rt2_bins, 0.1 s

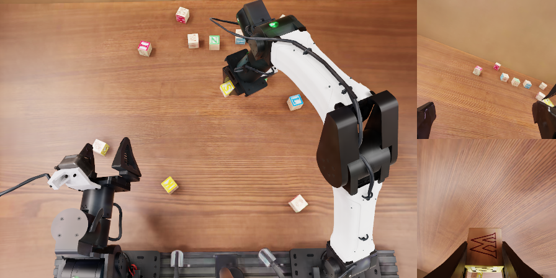R 425 -21 83, 4 38 -92, -85 -48 -23, 29. L 243 244 182, 100 -4 -8, -1 -93 38, 95. Camera 64 30 787, 30 1 -95, -1 -100 -1

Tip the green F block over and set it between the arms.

0 125 136 120 127 139 121 255 128 128 128 128 128 128 0
